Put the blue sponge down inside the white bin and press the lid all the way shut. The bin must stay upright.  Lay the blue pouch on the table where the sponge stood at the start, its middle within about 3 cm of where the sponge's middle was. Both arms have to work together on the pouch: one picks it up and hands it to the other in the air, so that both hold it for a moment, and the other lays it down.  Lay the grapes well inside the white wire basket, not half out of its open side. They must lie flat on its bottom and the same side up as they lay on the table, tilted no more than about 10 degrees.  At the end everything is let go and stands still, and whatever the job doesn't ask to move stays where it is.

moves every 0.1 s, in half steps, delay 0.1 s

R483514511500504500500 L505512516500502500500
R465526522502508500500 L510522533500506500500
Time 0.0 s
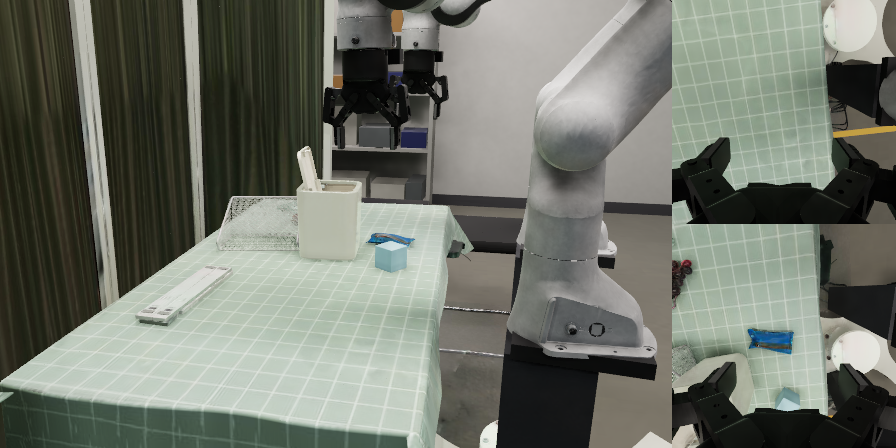C516 R552536614500600499594500467085e663450579 L515538497504600498594496466085e624450459

R446544535502512498500 L515536553500508500500
R433558546502514496500 L518550571502510500500
R427562551504516494500 L521558575502510500500
R423566553504516494500 L521564577502510500495
R421566555504516494500 L521566579502510500495
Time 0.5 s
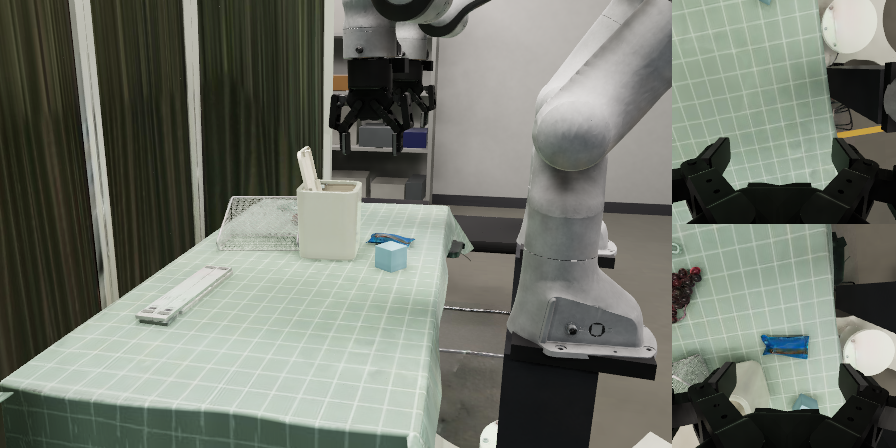C516 R544542619499600499592501461085e653446581 L518542505503600498591497459084e623450459

R421564555506516494500 L521566579502508500500
R421566555506516494500 L521566579502508500500
R421566555506516494500 L521566579502508500500
R421566553506514494500 L521566577502508500500
R421568555506514494500 L521568577502508498495
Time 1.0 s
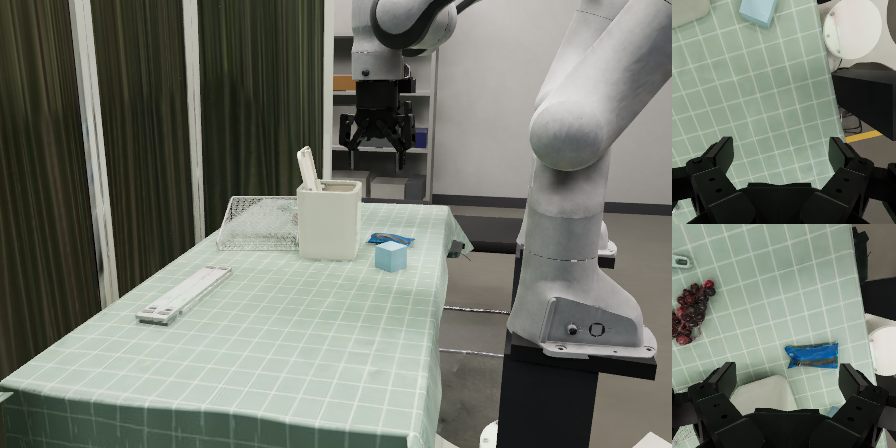C516 R531553627500600500588500452085e634443588 L521551518501600498588498452080e617447461

R419570555508516496500 L521568577502510498495
R421570553508516496500 L521568575502508498500
R421572553506516496500 L521570577502508498500
R421572551506516496500 L523572577502508498500
R421572551506514496500 L523570577502508498500
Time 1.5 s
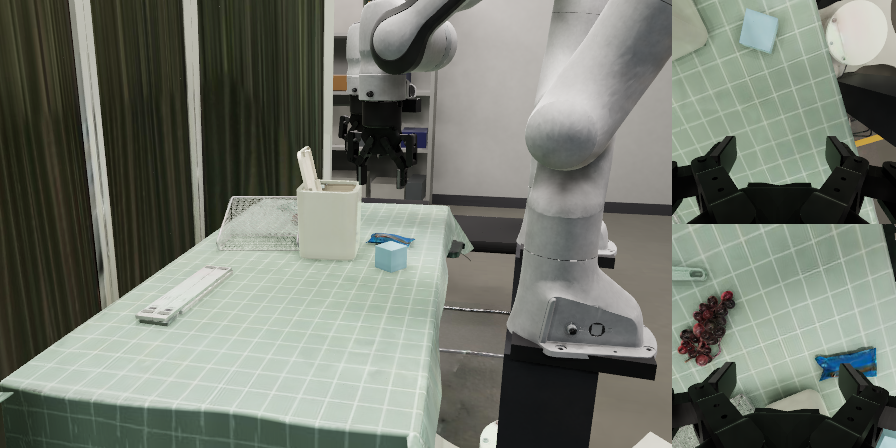C516 R519563635502600502583499444085e616444595 L524561530501600498584498446075e608444466

R421574553506514496500 L521572577502508498500
R421576553506516496500 L521572579504508498500
R423576553506516496500 L519570579504508498500
R423580553506516498500 L519572579502508498500
R423582553506516498500 L519574579502510498500
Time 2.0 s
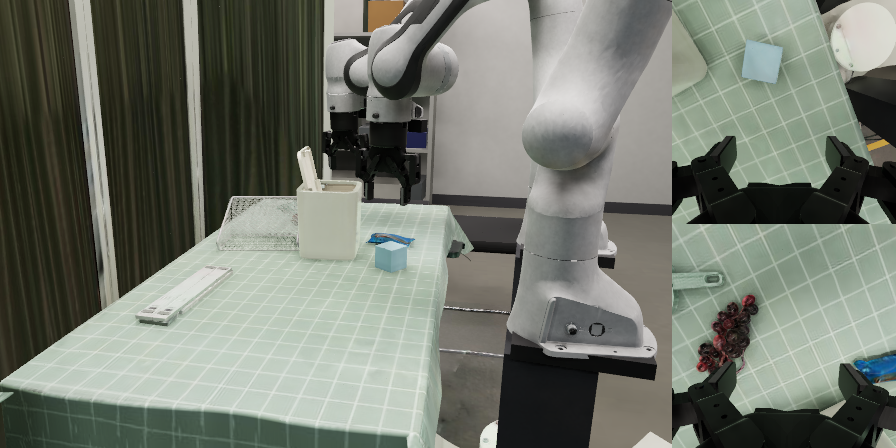C516 R508574643505600504577499437085e599450603 L528572542499600499580500440075e598443474

R427582555506516498500 L517574575502510498500
R433580552506514498500 L512576567500510498500
R441576548506512498500 L510572558500508498500
R448568541506510498500 L507564550500506498500
R456558535506510498500 L505556544500506500500
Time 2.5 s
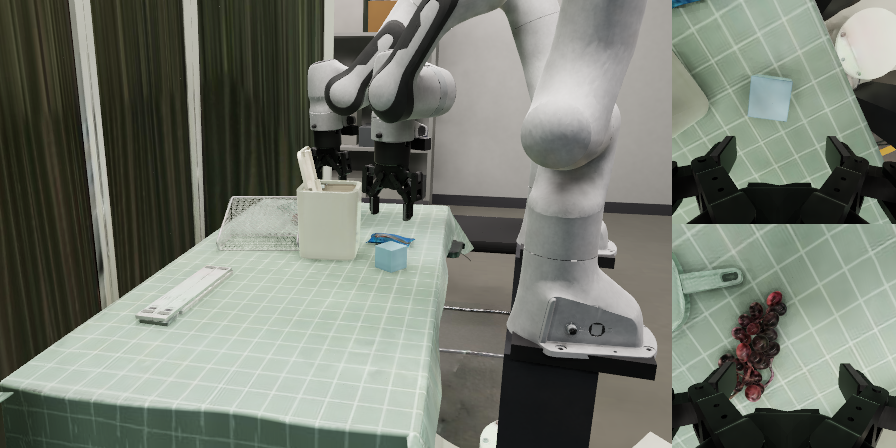C516 R497587649506600504572498430085e585459609 L531582552500600500576500435075e587443483

R462548528506508498500 L504546536
R469540524506506500500 L504540530
R477536519506506500500 L503536524500502500500
R483532515506504500500 L503532520
R485530515506504500500 L503530518
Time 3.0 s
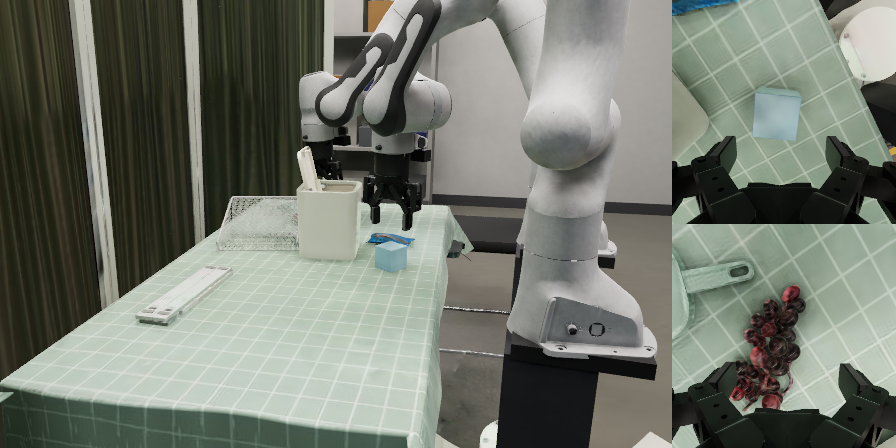C516 R493594652507600504569498427085e579465612 L532588556500600499574500432075e579445488

R485530513506504500500 L503530518502502500500
R487530513506504500500 L503530518
R487526513506502500500 L503526516
R489522511506502500500 L503522514
R491516511506500500500 L503518512
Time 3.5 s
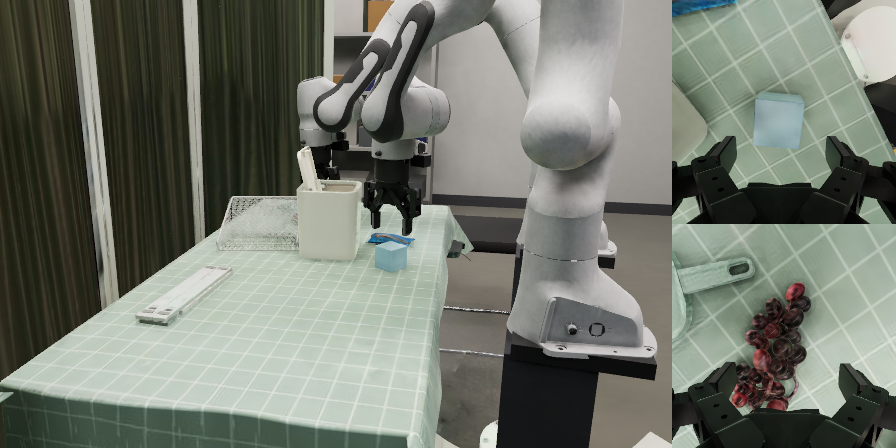C516 R492597653508600504567498426085e577467612 L532591557500600500573500432075e576446490

R493512510506500500500 L501514512
R493510508506500500500 L501512510
R493510508506500500500 L501512510
R494510506 L503512510
R496508504 L502508506
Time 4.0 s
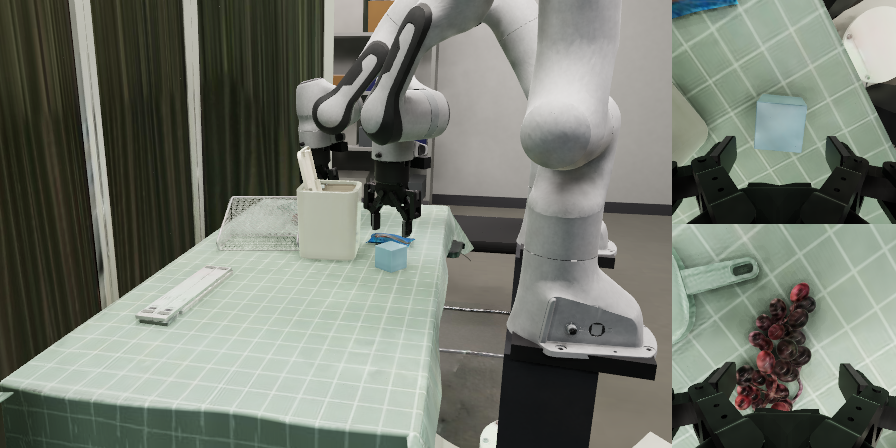C516 R491598654508600506567499426085e576468612 L532592558500600500573500432075e575446491

R498506502 L500506504
hold
hold
L498496498
L498496496
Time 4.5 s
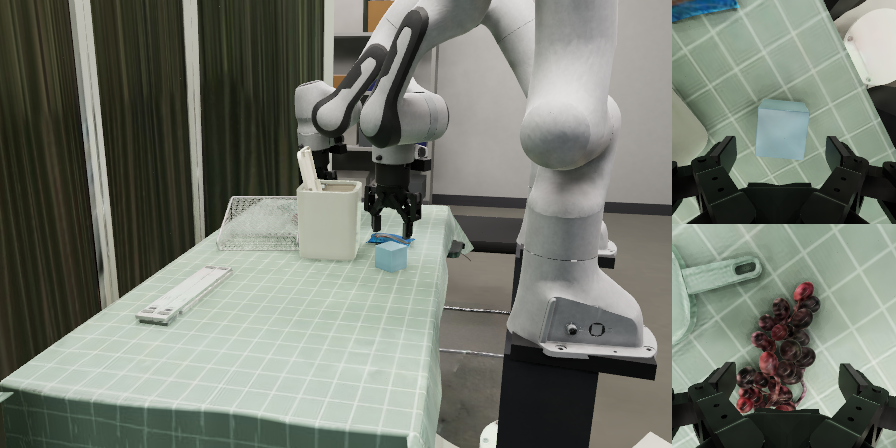C516 R490599654508599507567500426085e575469612 L532594559500600500573500432075e574447492

L498498496
L498498496
L500498496
L500498496
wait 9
R502512502 L502508498500506500500
R502524502 L502516498498510500500
R500534504 L502524498500512500500
R500538504 L500524502500512500500
R498540506 L500530504502510498500
R496536506 L500532506502508498500
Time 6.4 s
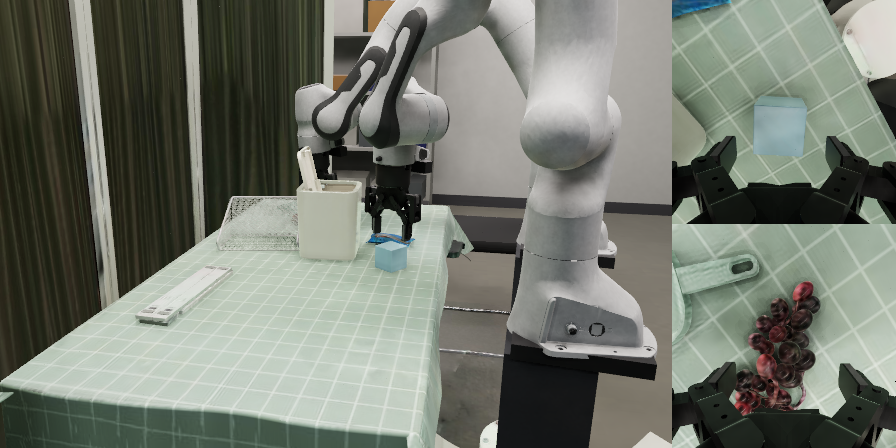C516 R491602654508599507567499426085e574470613 L532594558499600499570500428075e573447492

R496532506 L500534506502506498500
R495530508 L500534506
R495530508 L500534508500504498500
R495528508 L500532508
R495522508 L501526510
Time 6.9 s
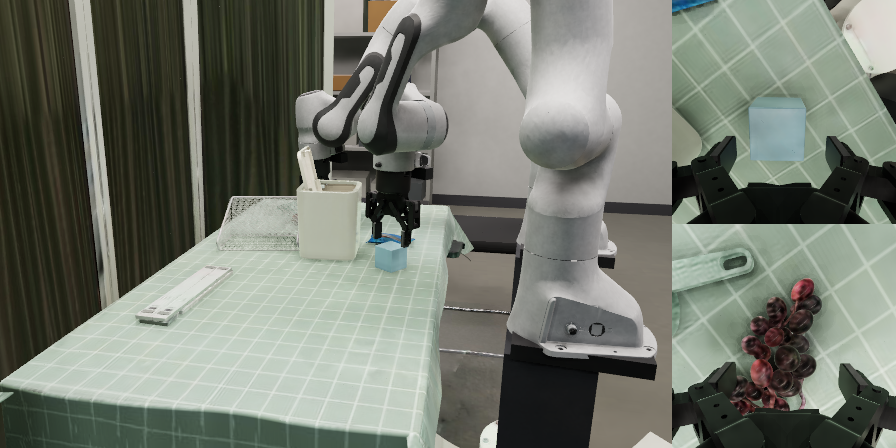C516 R491606654508599506567499426085e572472613 L532598557499600499567500426075e571448493

R493518508 L501520512
R493512508 L501516512
R493510510 L499514514
R493510510502500502460 L499512512502498498460
R493510510502500502460 L497510510502500498460
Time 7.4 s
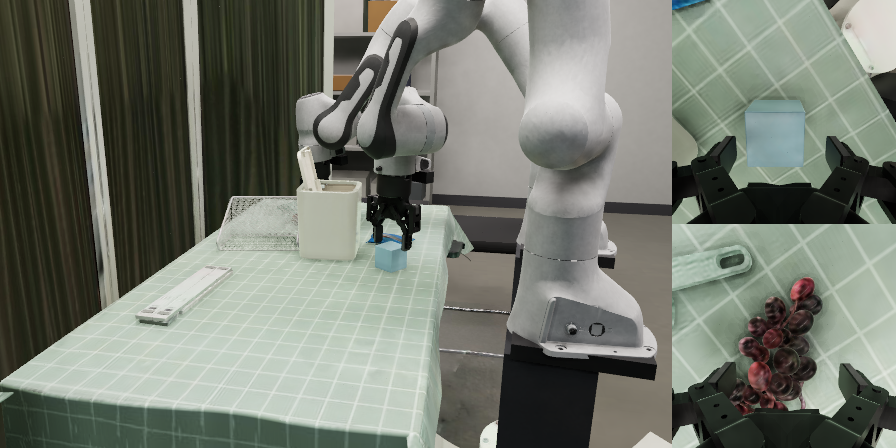C516 R491607654508599506567499426083e572472613 L533600557499600499567500425074e569449495

R493510508500500500460 L496506506500500498460
R494508506500500500468 L498502504500500498460
R494504504500500500478 L498500500500500500460
R498504502500500500488 L500498498500500500460
R502506500500500498492 L500498496500500500462
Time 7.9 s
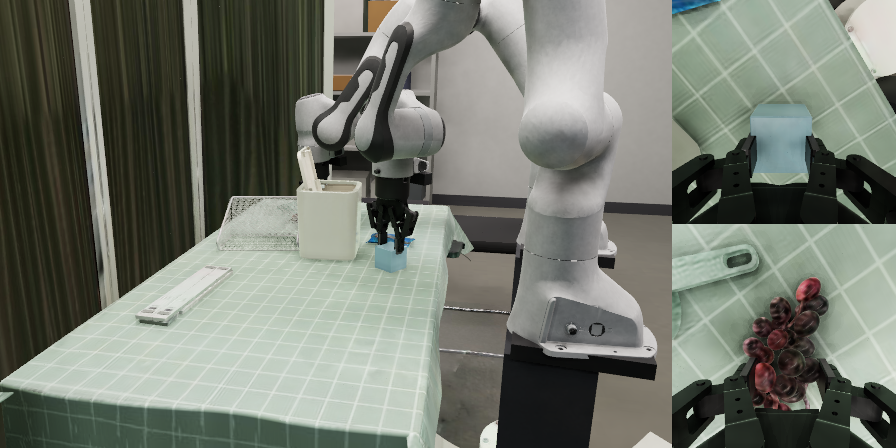C516 R490608655507599507567500426048e571473614 L532601559500600500567500426039e568450496

R502504500500500498492 L500498496500500500462
R502504500500500498492 L500498496500500500462
R502504500 L500498496
R502504500 L500498496
R502504500 L500498496
R502504500 L500498496
R502504500
R502504500
R502504500
R502504500
R502504500 L504498498
R502504500 L504498498
R502504500 L504498498
R502504500 L504498498
R502504500
R502504500
R502504500
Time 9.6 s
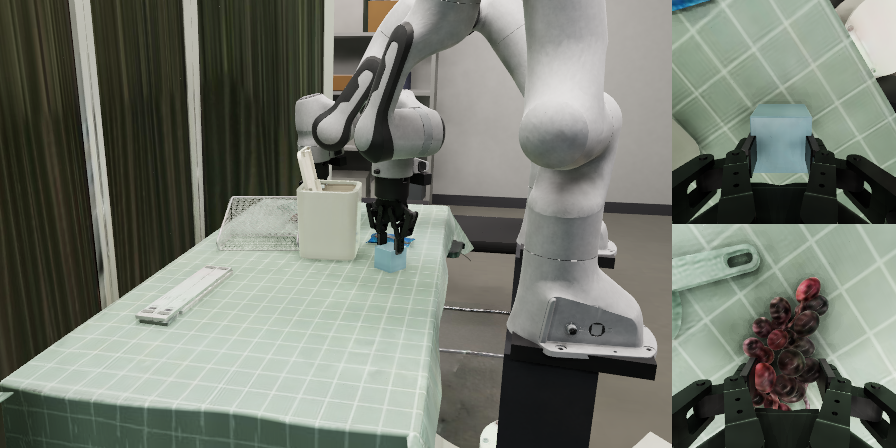C516 R490608655507599507567500426048e571473614 L532601558500600500567500426039e568450496

R502504500
R502504500
R502504500
R502504500
R502504500
R502492500 L498474502
R502482500 L498448504500502500490
R502470500500504498490 L496420502500504500490
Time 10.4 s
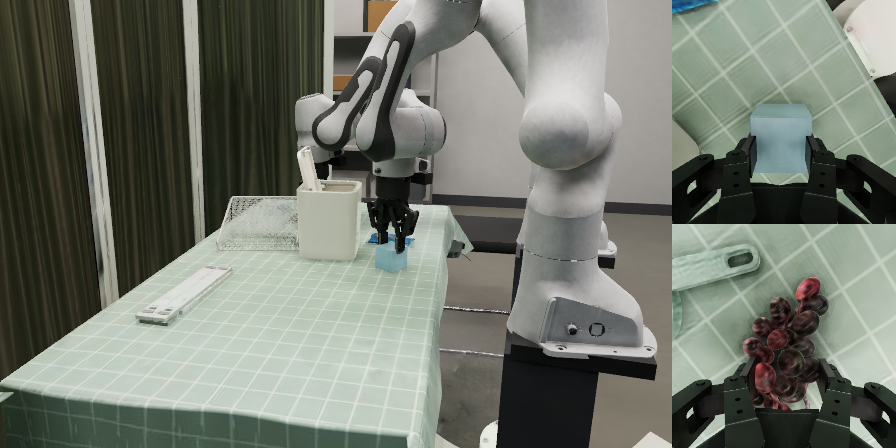C516 R490608655507599507567500426048e571473614 L533600559500600500567500426039e569449495

R504458500500508498490 L494400498498506500490
R506450498500510498490 L494390498498508500490
R508442496498514498490 L492386498496508500490
R510438493498516496490 L492388502498510500490
R511434491498518496490 L490388507498510500490
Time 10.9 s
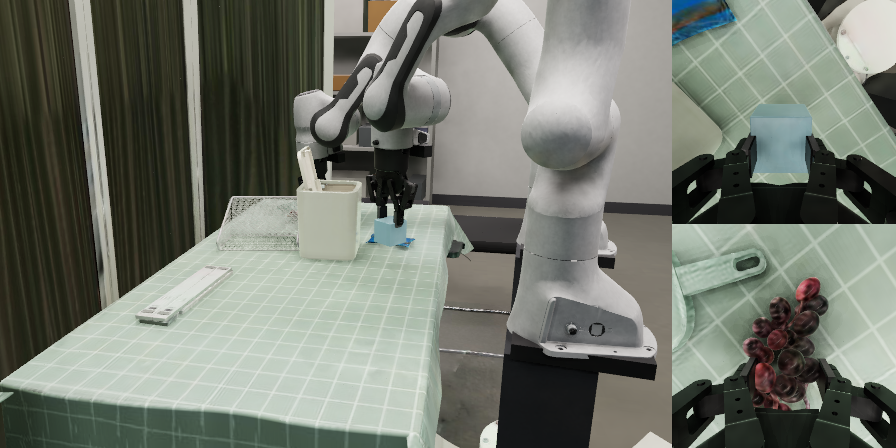C516 R489605657507599508564501423048e572473614 L532584559500600501564501423039e581445487

R511444489498516498490 L495418508498508500490
R511446487496516498490 L493420512498506498490
R513446485496518498490 L491420515498506498490
R513444483496520496490 L487410519498508496490
R511450481496516498490 L487428517498506496490
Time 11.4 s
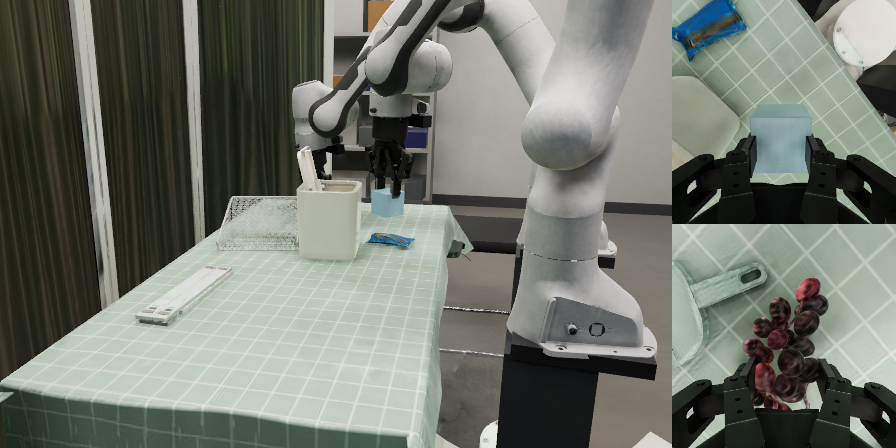C516 R489599658508599508556502417048e574470613 L530568560499600501560501420039e591443480

R509448479494516498490 L479424521498506496490
R509446479494518498490 L473422524498506496490
R509442479494522498490 L466414530498508496490
R509448479494516498490 L469432524498506496490
R509448479494516498490 L460438533498506496490
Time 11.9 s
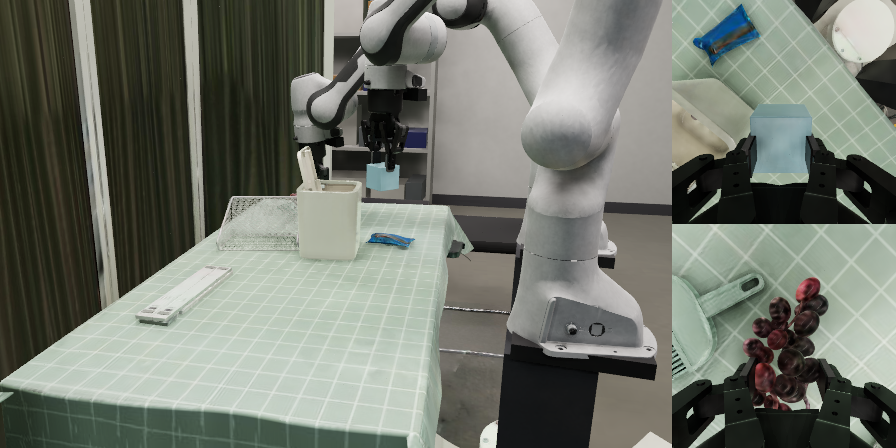C516 R488594658509599508548502412048e575469612 L527555564499600501556501417039e594443478

R509446477494518498490 L450444537498506496490
R507444480494522498490 L439442548496508496490
R507450478494516498490 L446460539496506496490
R507448480494516500490 L435482548494508496490
R507448478494518500490 L425502553494508498490
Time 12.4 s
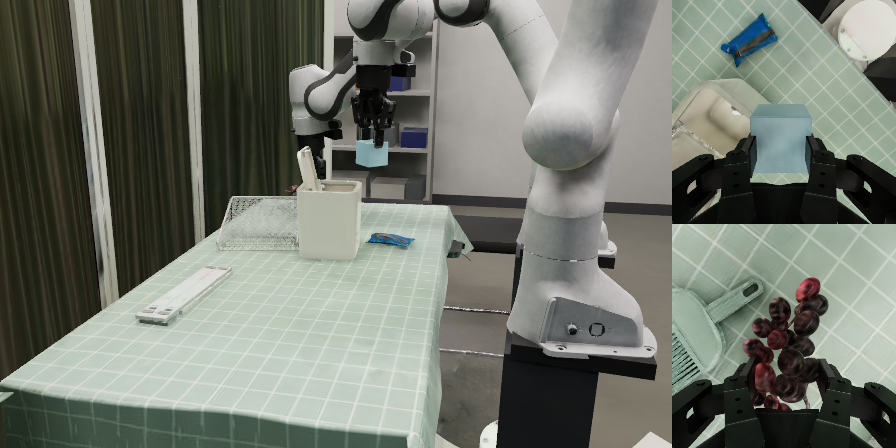C516 R488588659510599507540503408048e576467611 L521544571499600503553503415039e591443480

R509444479492520498490 L414510563492508498490
R509444477492520498490 L412528564492508497490
R507448478492516498490 L418538559492508497490
R507454478494514500490 L427544551494508496490
R508460475494512500490 L436544542494506498490
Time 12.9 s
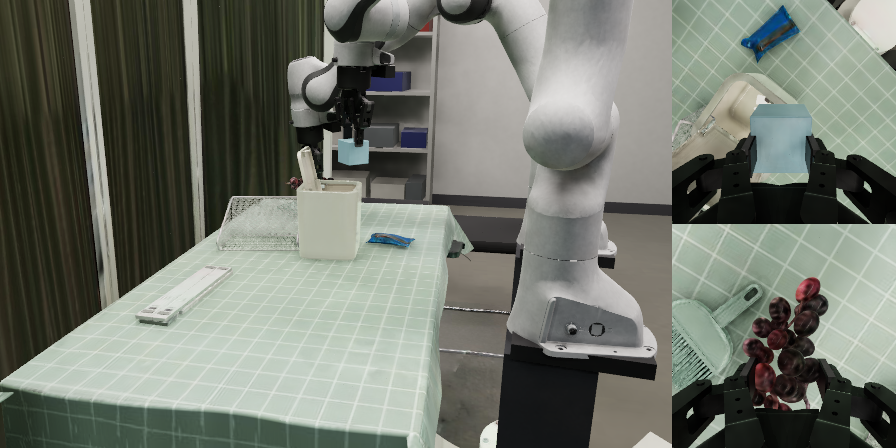C516 R487583660510599506530503405048e577466611 L511545580500600503549502413039e580445487

R508464475492510498490 L444536536494506500490
R510466475492508498490 L452530527494504502490
R510466475492508498490 L459526523496504502490
R509468477492506498490 L465526518
R510468475492506498490 L467524516
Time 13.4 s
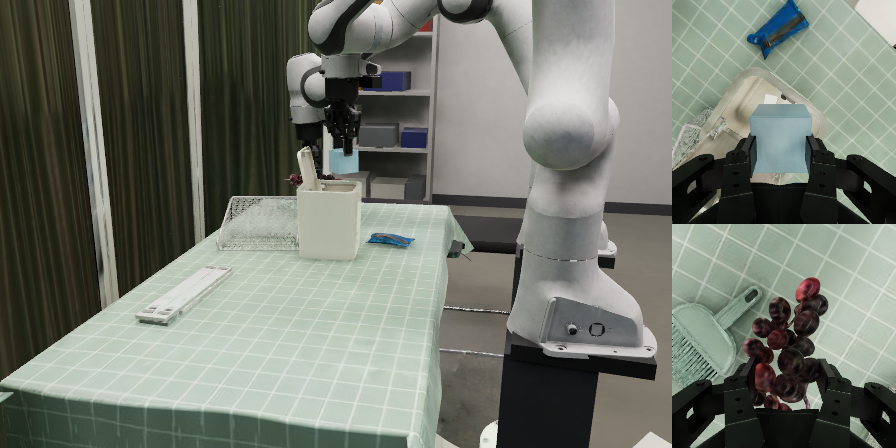C516 R487581660510599506526503404048e577466610 L506551584502600501546500411039e571448492

R508468475494506500490 L467526514496502504490
R508468475494506500490 L467526514496502504490
R510470475494506500490 L467524514496502506490
R510470475492504500490 L469520512496502506490
R510472475492504498490 L471514510
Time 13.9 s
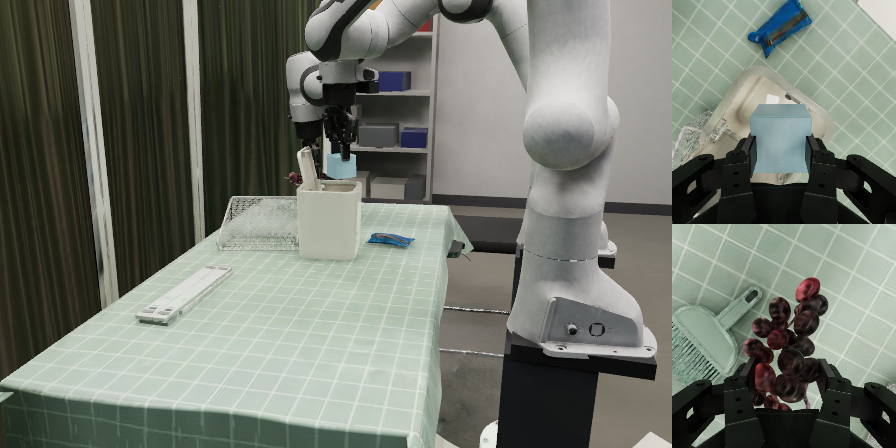C516 R486580660510599506524503403048e578465610 L504554585502600501546500411039e569449494

R510474475492504498490 L475510510
R510474475492502498490 L475508510
R510474475492502500490 L475508510
R509476477 L479508509
R509482485 L487508509
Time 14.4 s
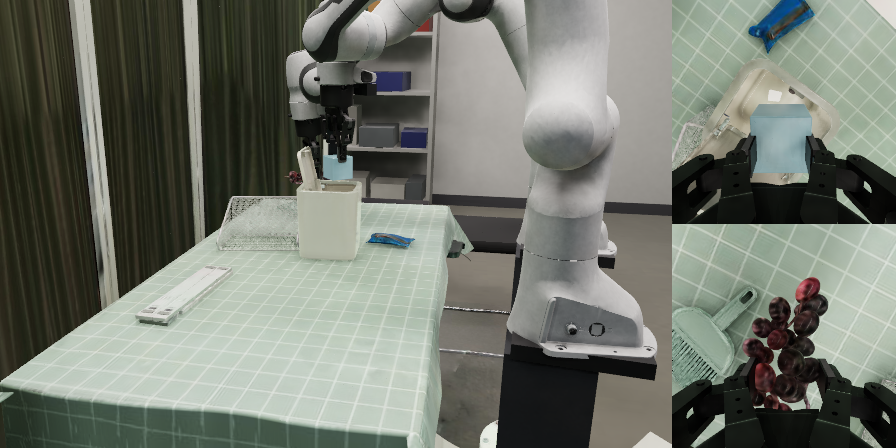C516 R487579658511599503522501403048e578465610 L502555586500600500544500410039e567450495

R509492491 L494506506
R510502495
R510508499
R506508500 L502496498
R500504502 L502496496
